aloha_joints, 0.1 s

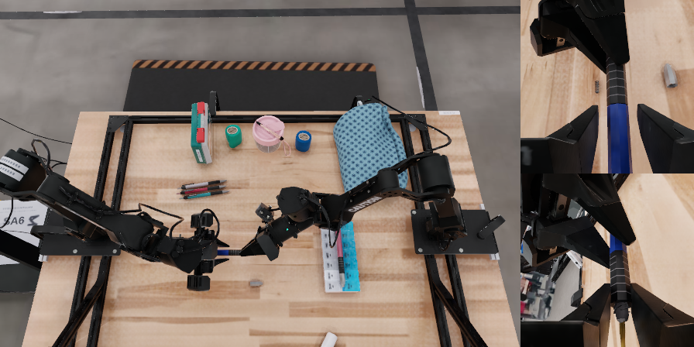R joints 1 118 54 42 -24 53, -73 53 100, -41 85 -34, 55 -7 -83, 13. L joints -23 84 37 0 -23 -8, -76 106 100, 12 -72 -68, -98 2 -19, 25. Camera -305 5 1044, 43 1 -90, 0 -100 -1
[-0.400, 1.469, 0.642, 0.003, -0.393, -0.141, 0.32, 0.017, 2.055, 0.943, 0.734, -0.415, 0.925, 0.16]

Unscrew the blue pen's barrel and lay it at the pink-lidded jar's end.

[-0.459, 1.471, 0.592, 0.079, -0.514, -0.094, 0.32, 0.017, 2.055, 0.942, 0.734, -0.415, 0.925, 0.00]
